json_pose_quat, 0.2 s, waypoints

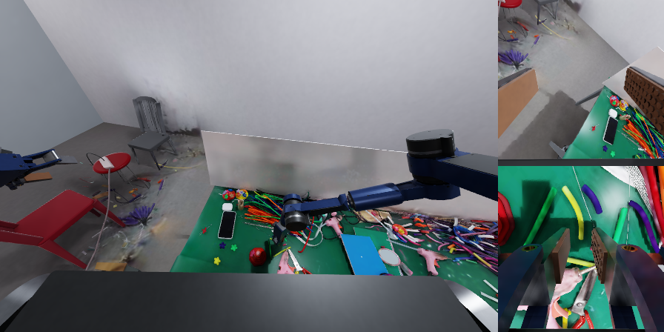R 338 -152 37, 0 0 -100, 62 -78 0, 21. L 336 525 511, 77 1 -64, 34 -85 41, 75. Base. Camera 16 -1 822, 74 0 -67, 1 -100 1
{"right": {"position": [0.338, -0.152, 0.037], "rotation": [0.002, 0.945, 0.328, -0.002], "gripper": 0.021}, "left": {"position": [0.336, 0.525, 0.511], "rotation": [0.115, 0.869, 0.250, 0.411], "gripper": 0.075}, "base": [0.000, 0.000, 0.000]}

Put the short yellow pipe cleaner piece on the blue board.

{"right": {"position": [0.339, -0.152, 0.035], "rotation": [0.002, 0.944, 0.329, -0.002], "gripper": 0.020}, "base": [0.000, 0.000, -0.001]}
